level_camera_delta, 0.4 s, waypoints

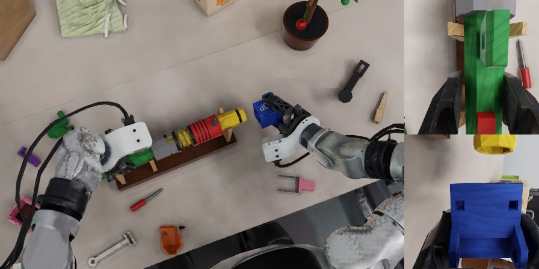R 136 861 327, -62 40 68, -21 -92 34, 40. L -141 855 212, 31 94 12, 39 -1 -92, 30. Camera 940, 0 96 30, 100 0 0

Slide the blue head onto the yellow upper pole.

R488495507528498517460 L500500499501499500470
